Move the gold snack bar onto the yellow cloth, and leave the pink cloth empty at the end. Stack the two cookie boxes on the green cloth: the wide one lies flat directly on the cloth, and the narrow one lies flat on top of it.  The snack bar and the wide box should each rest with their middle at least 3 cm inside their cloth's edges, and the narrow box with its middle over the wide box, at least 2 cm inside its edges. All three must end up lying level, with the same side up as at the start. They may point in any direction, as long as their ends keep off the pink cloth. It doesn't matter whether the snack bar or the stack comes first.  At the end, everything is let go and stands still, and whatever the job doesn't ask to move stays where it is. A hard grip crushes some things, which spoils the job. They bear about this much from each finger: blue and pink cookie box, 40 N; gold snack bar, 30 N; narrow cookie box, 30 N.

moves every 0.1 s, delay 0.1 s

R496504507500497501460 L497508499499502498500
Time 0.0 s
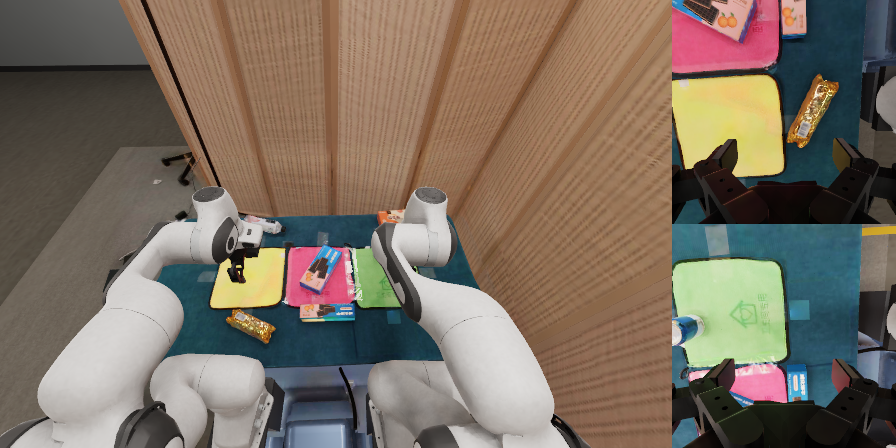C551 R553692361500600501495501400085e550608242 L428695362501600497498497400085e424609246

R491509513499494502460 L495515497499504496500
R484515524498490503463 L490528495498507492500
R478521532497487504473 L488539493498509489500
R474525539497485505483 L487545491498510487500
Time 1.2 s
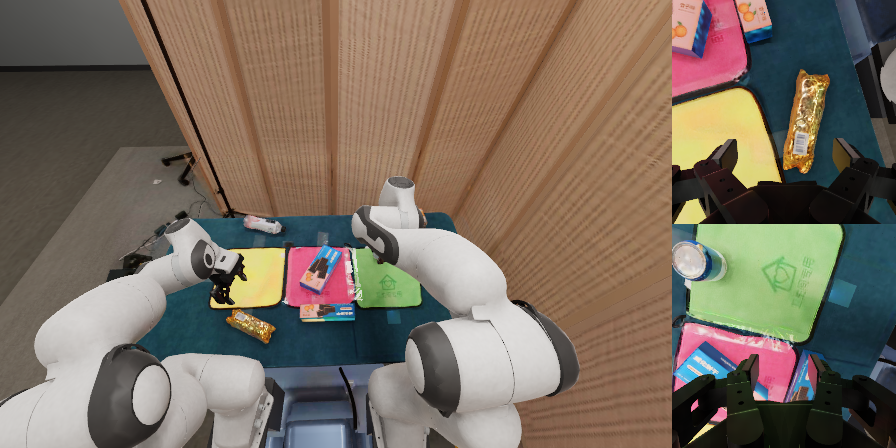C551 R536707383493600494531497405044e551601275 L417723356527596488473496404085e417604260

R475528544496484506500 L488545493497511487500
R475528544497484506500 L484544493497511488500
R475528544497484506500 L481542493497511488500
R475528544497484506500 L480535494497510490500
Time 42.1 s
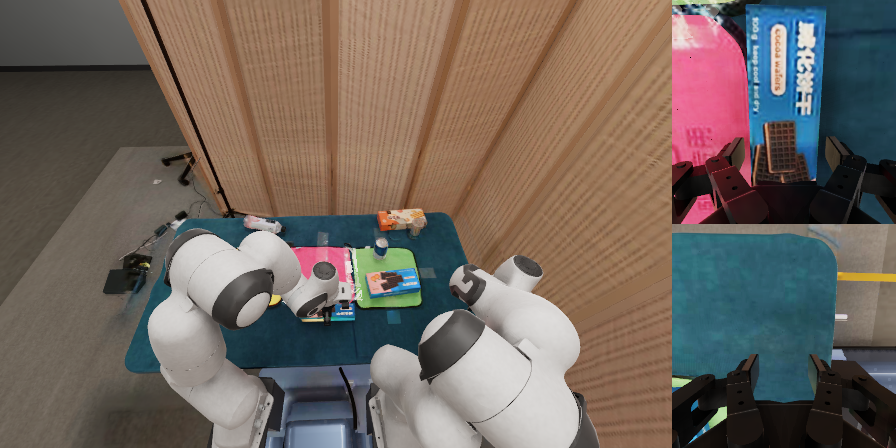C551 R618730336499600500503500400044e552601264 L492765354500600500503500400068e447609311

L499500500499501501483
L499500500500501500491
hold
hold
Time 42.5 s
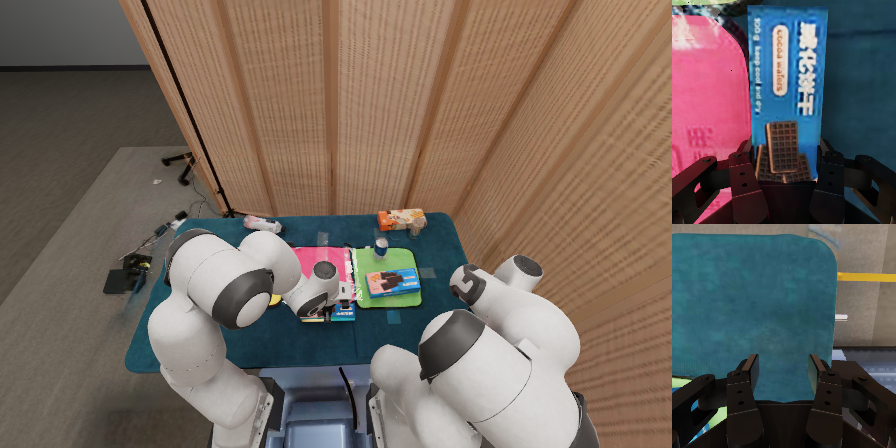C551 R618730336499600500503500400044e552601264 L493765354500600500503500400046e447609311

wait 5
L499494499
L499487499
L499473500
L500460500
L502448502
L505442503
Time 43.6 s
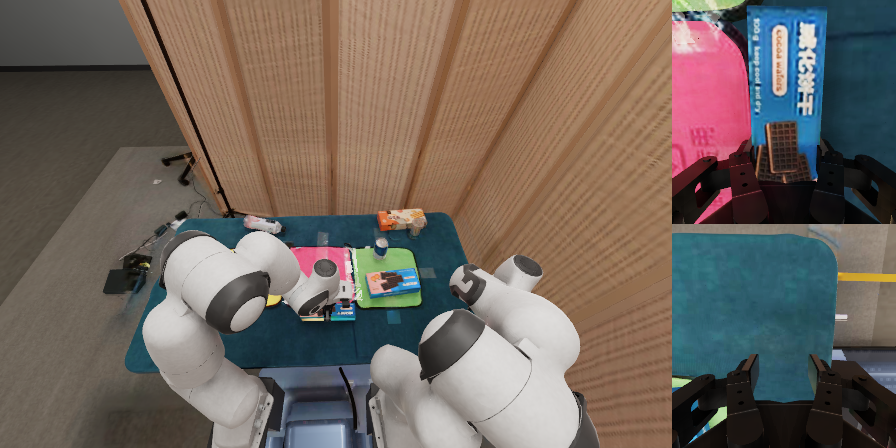C551 R618730336499600500503500400044e552601264 L493761354500600499501499400046e445607308

L506447503
L506455502
L503470500
L501482499
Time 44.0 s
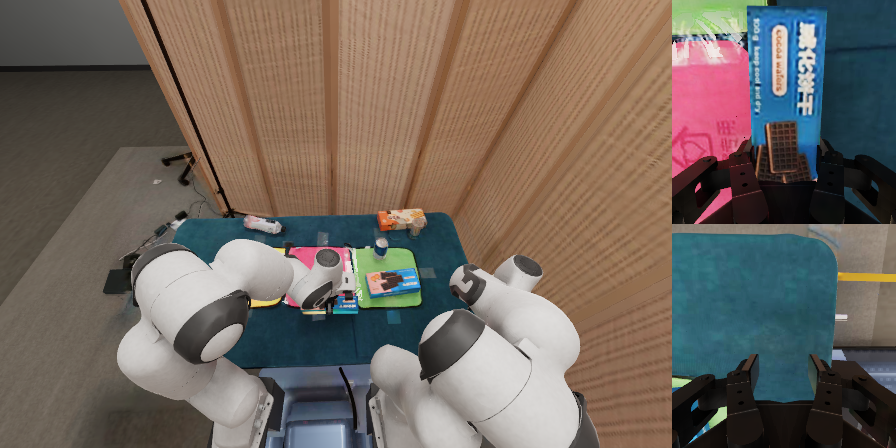C551 R618730336499600500503500400044e552601264 L495749356499600501501501400046e440603297

L500489498
L500492497
L500492497
L500492497
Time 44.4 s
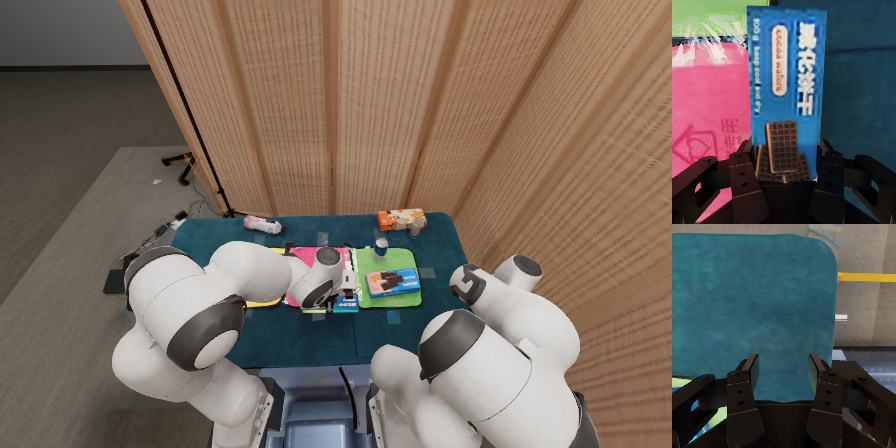C551 R618730336499600500503500400044e552601264 L495747356499600501501501400046e439603295

L500492498
L500493500
L499496500
L499498500
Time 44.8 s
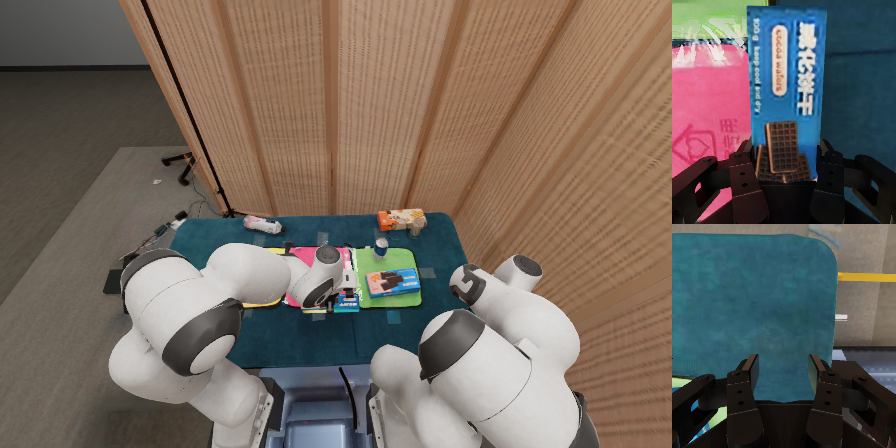C551 R618730336499600500503500400044e552601264 L495745355500600500502500400046e439602294

hold
L499502499
L499502499
L499502499
hold
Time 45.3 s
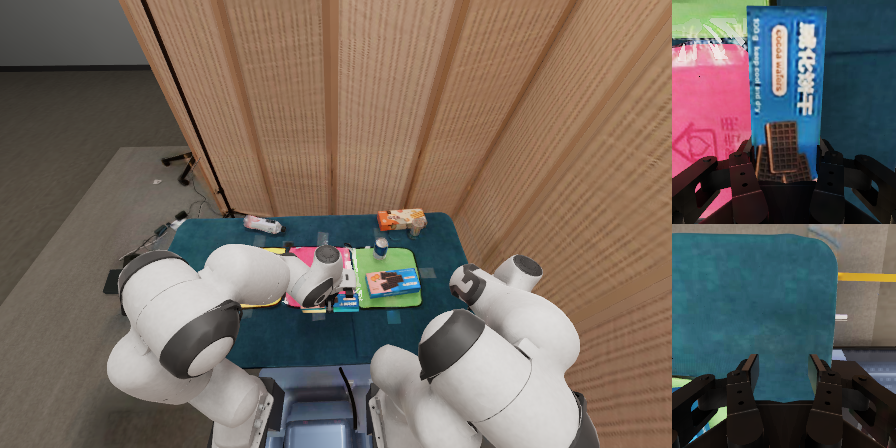C551 R618730336499600500503500400044e552601264 L495745355500600500502500400046e438602293

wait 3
L509499504500499500500
L518497508
L531494513
L541493517499497501500
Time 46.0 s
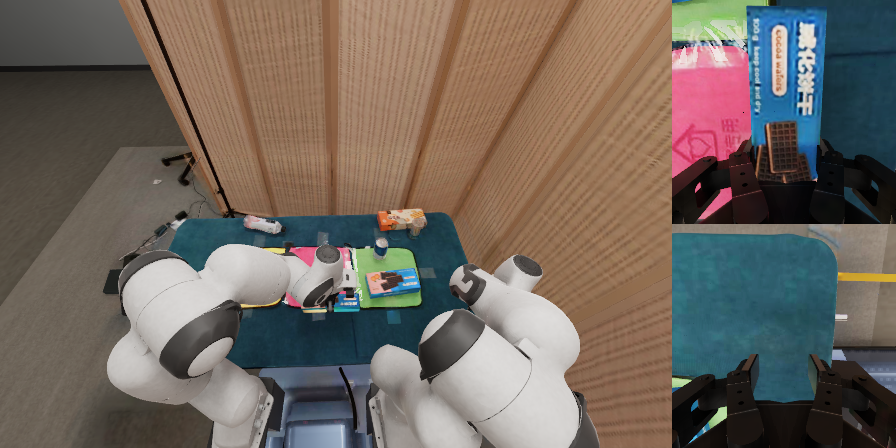C551 R618730336499600500503500400044e552601264 L496744356500600501502501400046e439602293

L547494519499496501500
L550495521499495502500
L550497521499495502500
L550498521499495503500
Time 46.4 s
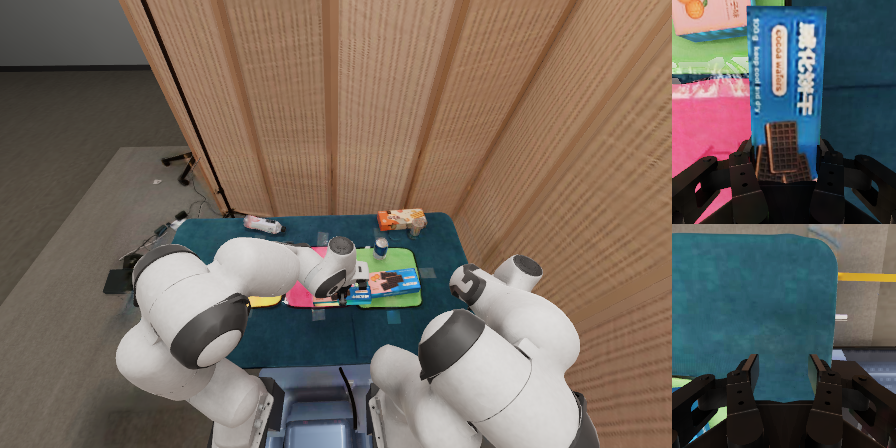C551 R618730336499600500503500400044e552601264 L508740361502600501504501400046e441604297

L551499521499496503500
L551499522499496503500
L551499522499496502500
L550499523500495503500
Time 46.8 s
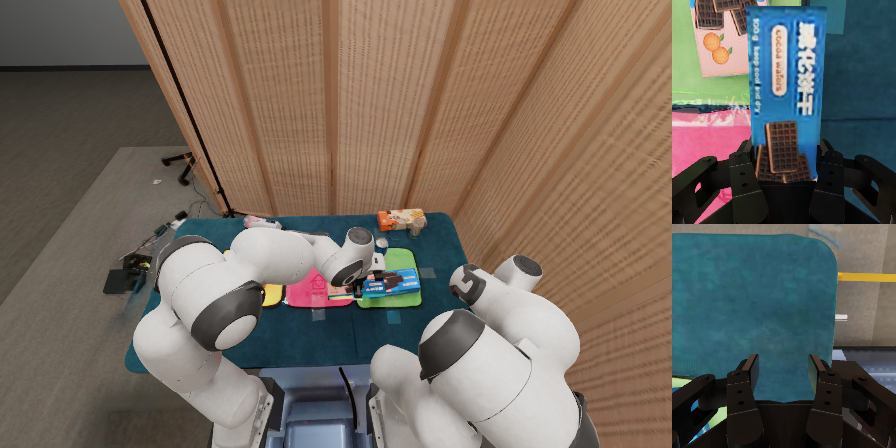C551 R618730336499600500503500400044e552601264 L521737366502600500506500400046e446606304

L550500523500495503500
L550501523500495503500
L550504524500495503500
L550506525500495503500
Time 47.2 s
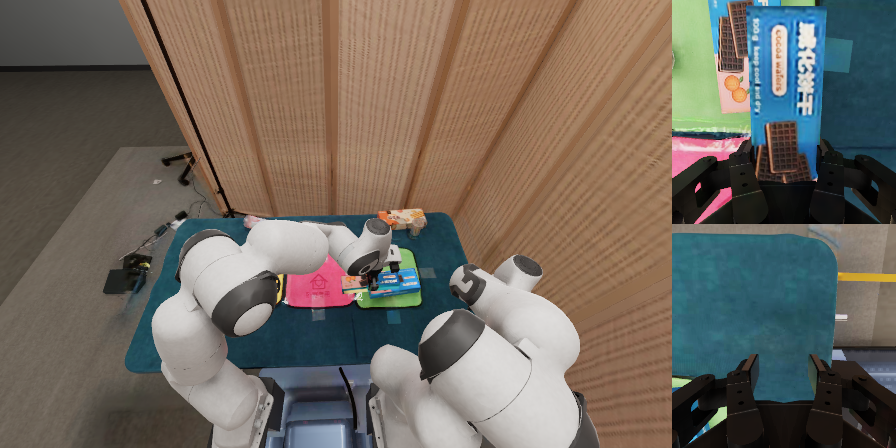C551 R618730336499600500503500400044e552601264 L534734371503600499509499400046e452610311

L550512526501495503500
L549516527501495504500
L547525526501495504500
L544531525501496504500
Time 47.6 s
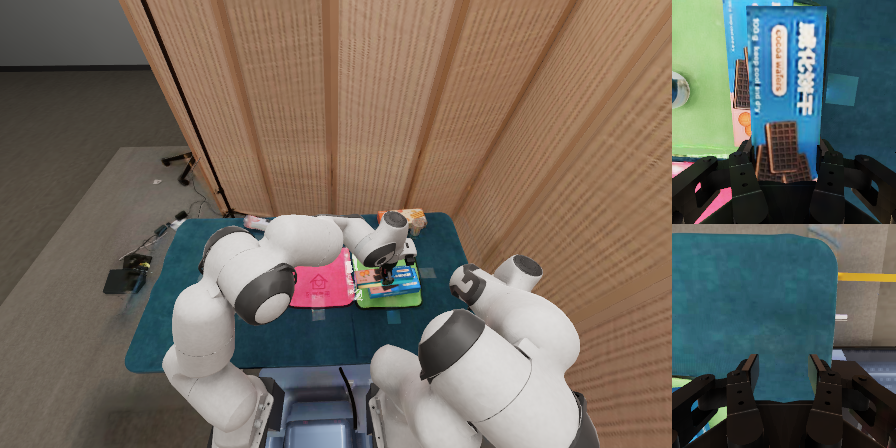C551 R618730336499600500503500400044e552601264 L548734377503600499511499401046e458616317

L532529521501496504500
L524533518502497504500
L518533516502497504500
L515532514502497504500
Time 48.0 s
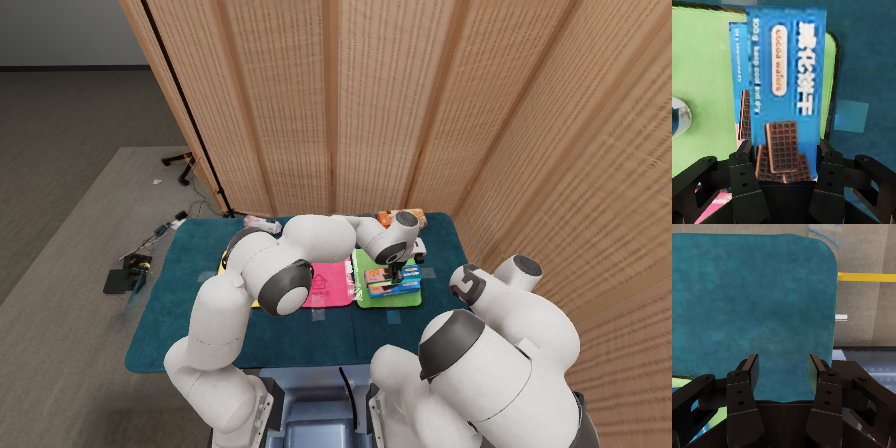C551 R618730336499600500503500400044e552601264 L557740380503600498512497401046e465624323

L512527513503497503500
L509525511503497503500
L507523510503497503500
L506521510504497503500
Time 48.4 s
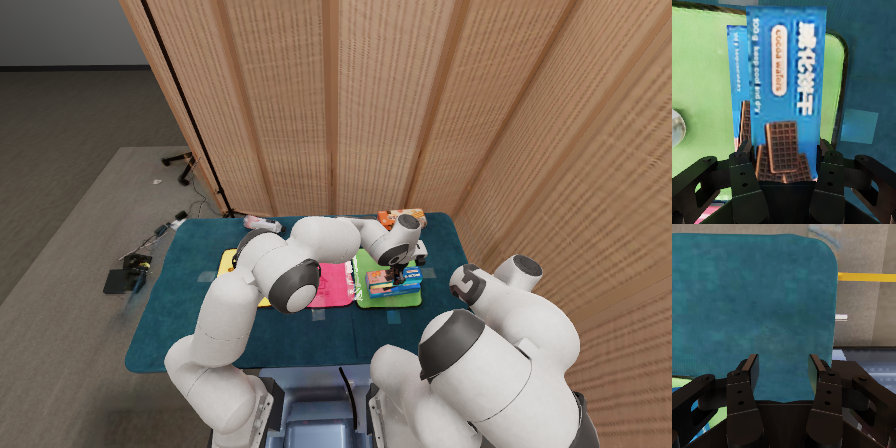C551 R618730336499600500503500400044e552601264 L559746382502600497512496401046e469628326

L505520510504498502500
L505520509504498502500
L505520509504498502500
L504520509504498502500
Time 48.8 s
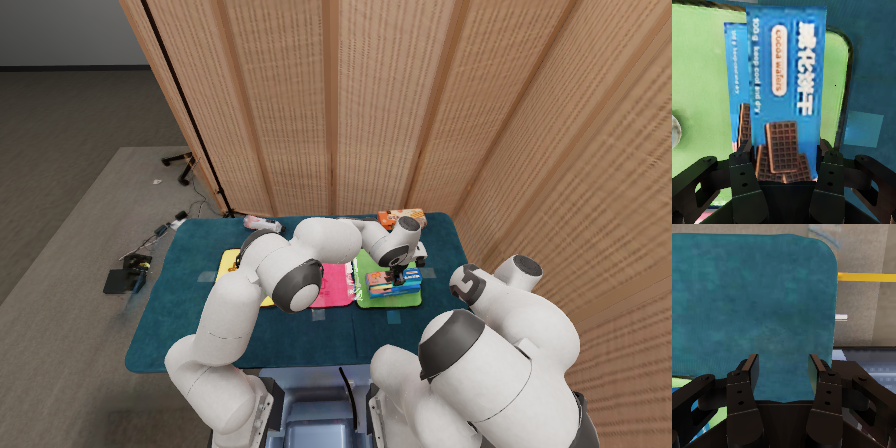C551 R618730336499600500503500400044e552601264 L559749382501600496512496401046e470630327

L505519509504498502500
L505517509504498501500
L505514509504498501500
L505512508504498501500
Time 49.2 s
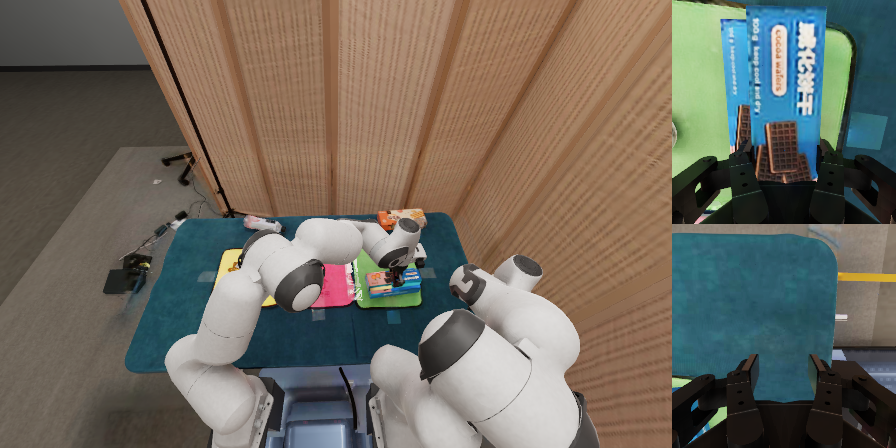C551 R618730336499600500503500400044e552601264 L559751382501600496512496401046e470631328

L504511508504498502500
L504511508504498502500
L504511508504498502500
L504510506503498501500
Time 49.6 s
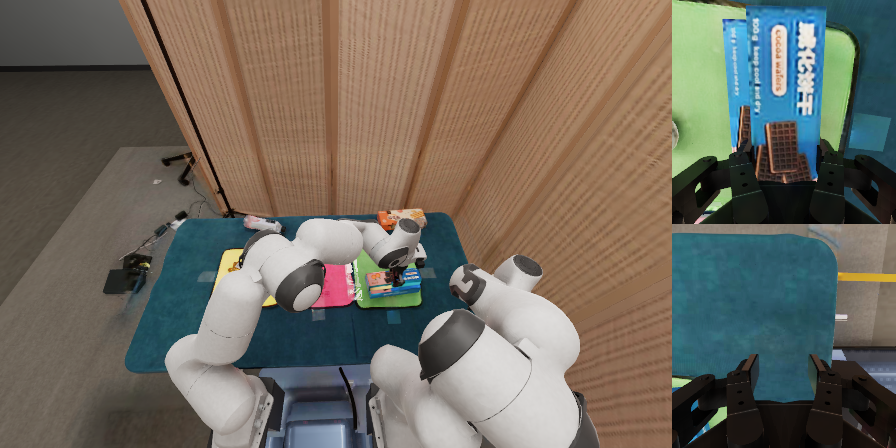C551 R618730336499600500503500400044e552601264 L559751383500600497513497401046e471632328

L503508504
L502504503
L501502502
L500502502
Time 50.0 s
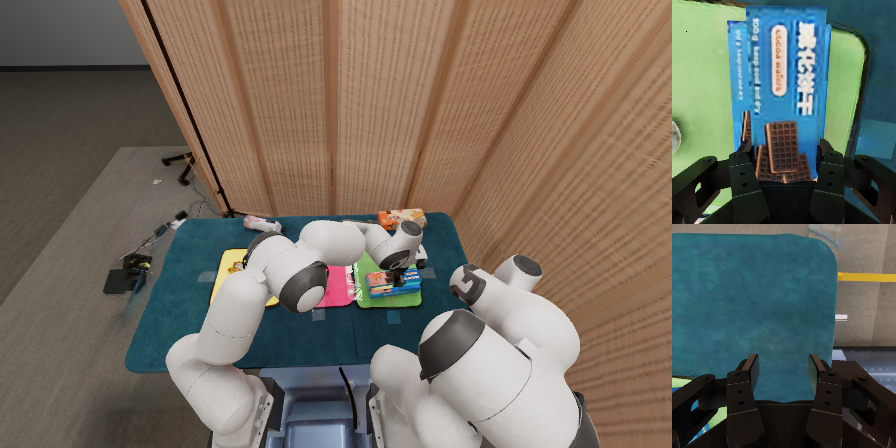C551 R618730336499600500503500400044e552601264 L560753384500600499514499401046e472634328

L499502501
hold
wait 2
L499501501500500500524
L499500501500500500524
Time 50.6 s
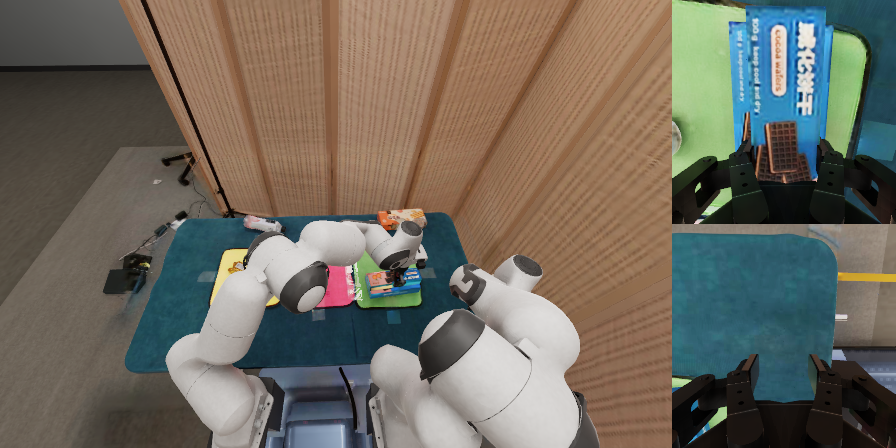C551 R618730336499600500503500400044e552601264 L560754384500600499514499401048e473634328

L499500500500500500521
L499499498500500500513
L500497497
L500496497
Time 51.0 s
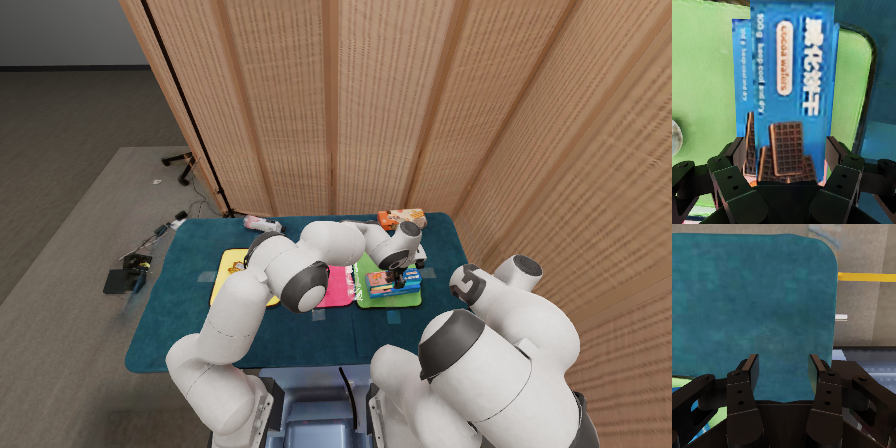C551 R618730336499600500503500400044e552601264 L560755385500600500515500401070e473634329

L500496497
L500496497
L500496498
L499497498
L499497499
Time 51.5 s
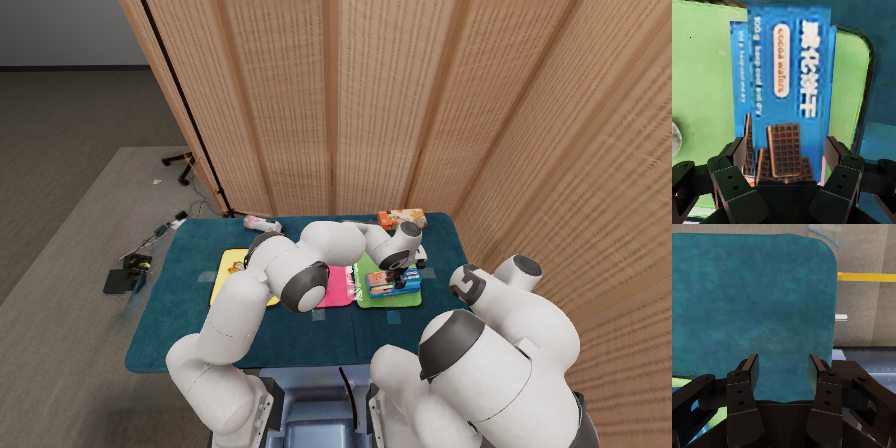C551 R618730336499600500503500400044e552601264 L561754384500600500514500401070e473634328

L498498499
L498491499
L497485499
L497471498
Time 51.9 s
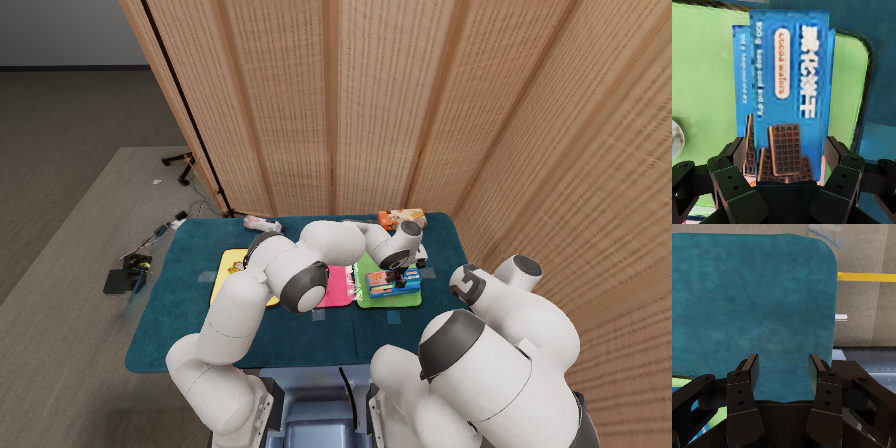C551 R618730336499600500503500400044e552601264 L561753385501600500514500401070e472633328

L495459497
L492446496
L490437495
L486438494
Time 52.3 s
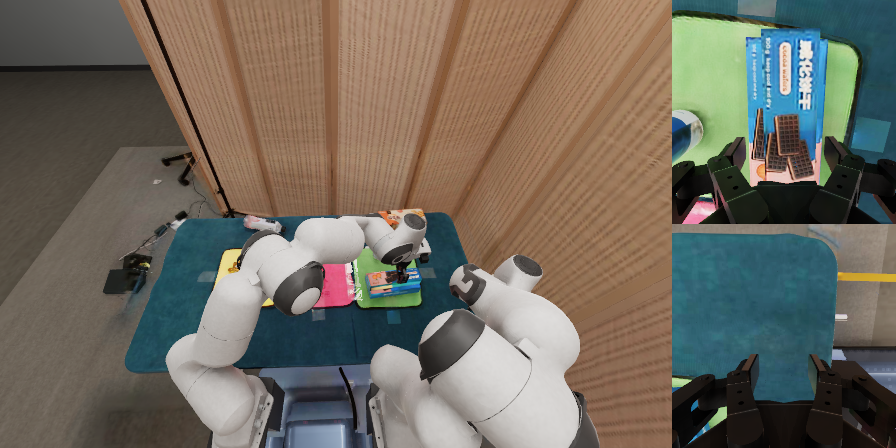C551 R618730336499600500503500400044e552601264 L561741385500600502514502401070e470629325

L483443494497500501500
L481457493496500501500
L481470492496501500500
L485485492495501500500
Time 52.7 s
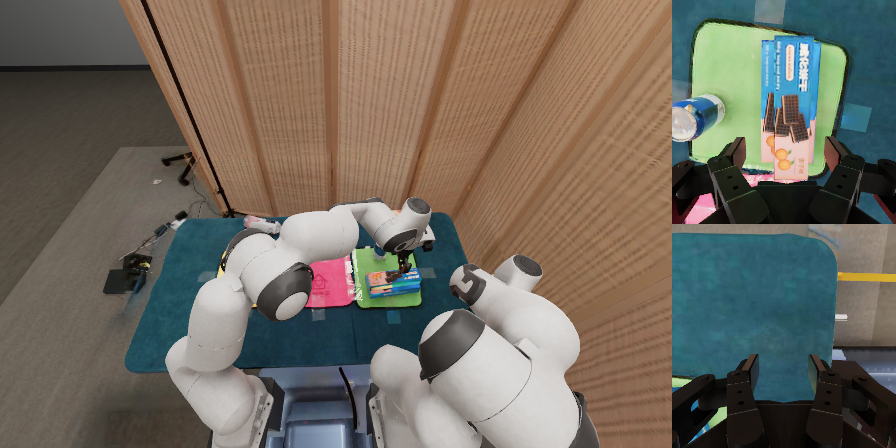C551 R618730336499600500503500400044e552601264 L558724386499600504516504401070e465622320

L489496492495502500500
L492502492495502500500
L494504492495502500500
L495503493495502500500
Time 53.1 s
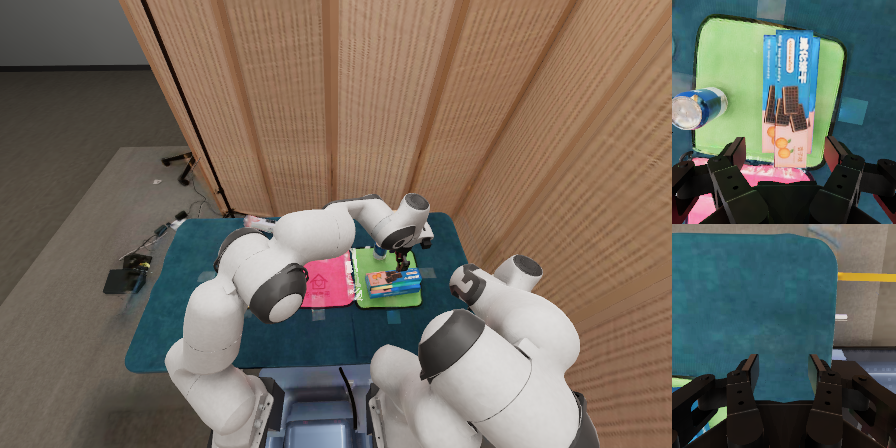C551 R618730336499600500503500400044e552601264 L556721385499600504517504401070e463619319

L496501494496502499500
L497500496497502499500
L497500498
L498499498
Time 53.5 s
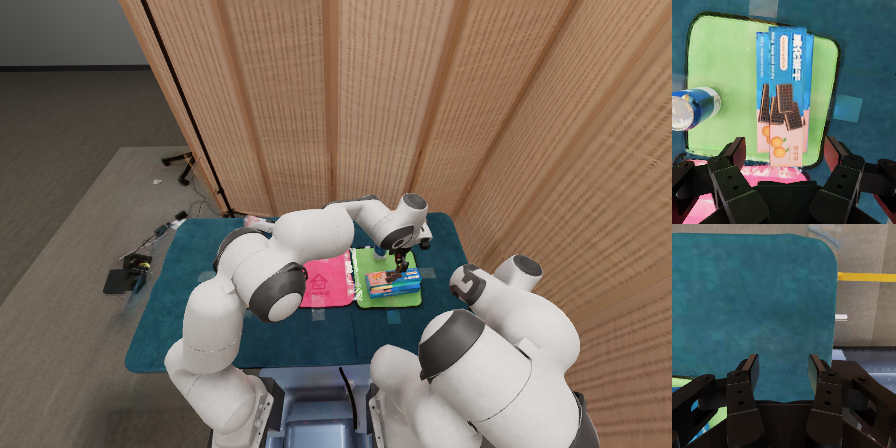C551 R618730336499600500503500400044e552601264 L556721384500600501515501401070e463619319

hold
hold
hold
hold
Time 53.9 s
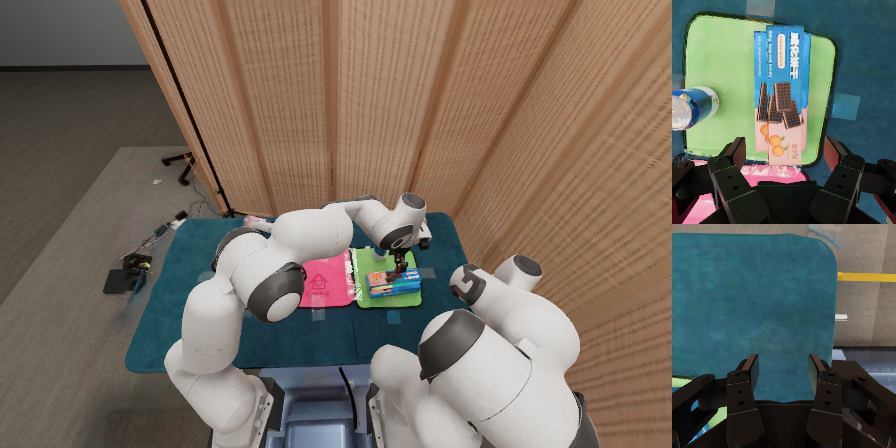C551 R618730336499600500503500400044e552601264 L555721383500600500514500401070e462619319

hold
hold
hold
hold
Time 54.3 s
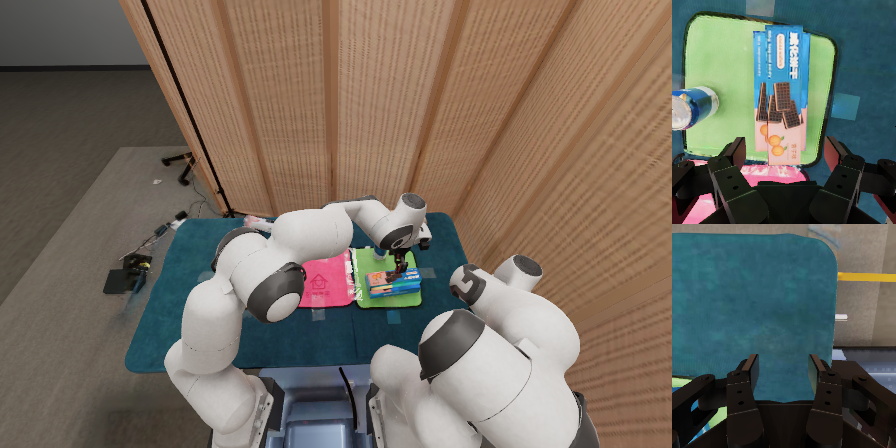C551 R618730336499600500503500400044e552601264 L555721383500600500514500401070e462619319

hold
hold
hold
hold
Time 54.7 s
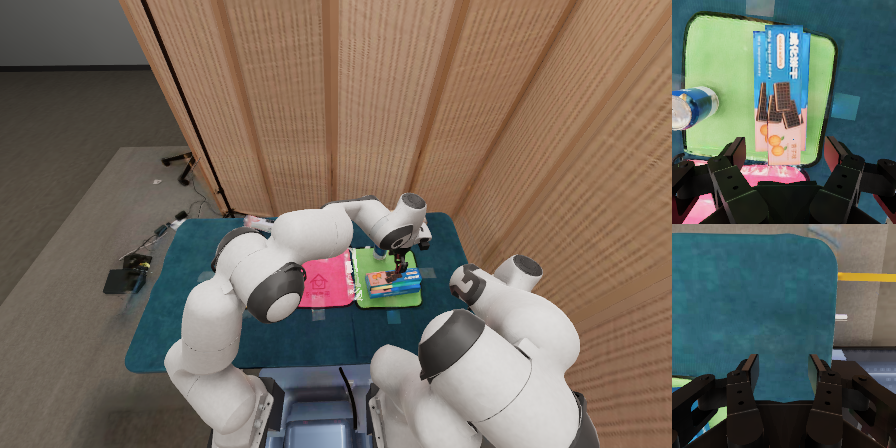C551 R618730336499600500503500400044e552601264 L555721383500600500514500401070e462619319

hold
hold
hold
hold
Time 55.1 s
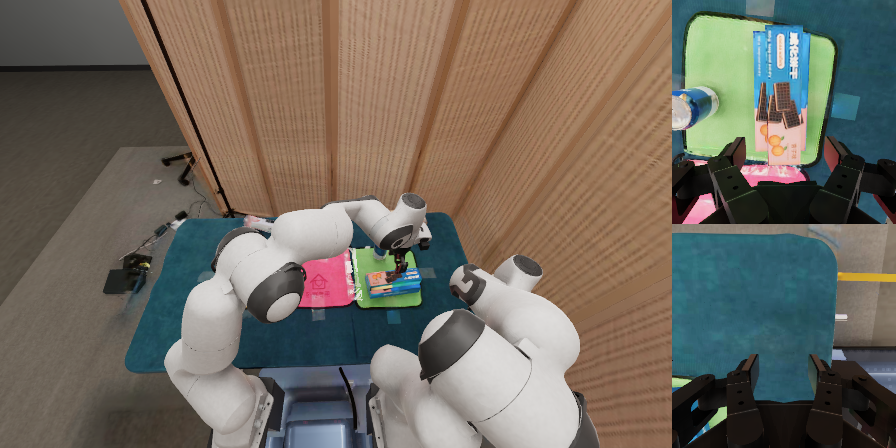C551 R618730336499600500503500400044e552601264 L555721383500600500514500401070e462619319

done
